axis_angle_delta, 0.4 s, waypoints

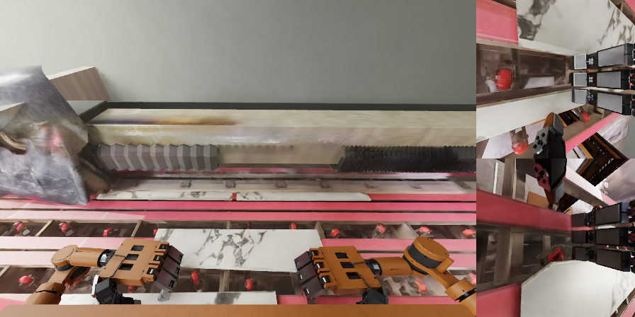R 182 -287 30, -33 -8 -94, -69 -66 30, 47, tips -132 -51 133, -147 -106 131, -125 -134 126, -101 -159 114. L 202 284 30, -30 11 -95, 62 -73 -28, 47, tips -133 59 130, -142 114 125, -118 140 123, -90 162 112. Base. Camera 84 1 716, 77 -1 -63, 0 -100 1

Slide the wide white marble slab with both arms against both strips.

right position: 0.7 0.0 -0.2; rotation: -0.24 -0.94 -0.24 1.3; gripper: 4.7; thumb: 0.0 0.0 0.0; index: 0.1 0.1 0.0; middle: 0.1 0.0 0.1; ring: 0.0 0.0 0.0
left position: 0.7 0.0 -0.2; rotation: 0.27 -0.93 0.25 1.4; gripper: 4.7; thumb: 0.0 0.0 0.0; middle: 0.0 0.0 -0.1; ring: 0.0 0.0 0.0
